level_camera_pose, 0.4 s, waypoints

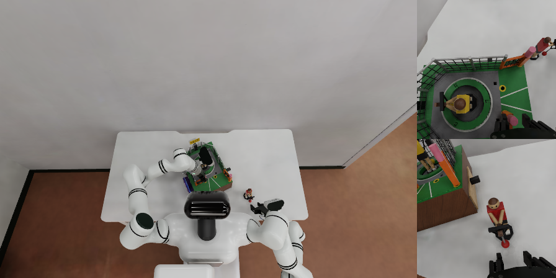R 236 1388 321, -39 75 53, 92 26 31, 40. L -52 1239 446, 26 96 10, 37 0 -93, 30. Camera 1441, -2 88 48, 100 2 0
R559847330461575553592526531040 L487810361526596510537500407030

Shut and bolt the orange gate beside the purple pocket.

R571839328462575553592525531059 L477800360526596511537501407059
